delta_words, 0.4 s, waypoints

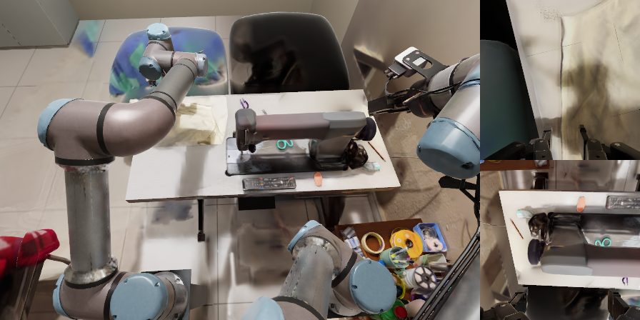R 357 463 388, -1 87 49, -100 2 -5, 88. L -284 840 784, -1 100 -1, -19 -1 -98, 33. Camera 889, 0 88 48, 100 0 0

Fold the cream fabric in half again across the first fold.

R open 1 L left 80 up 10 near 16 cw 27 close 1
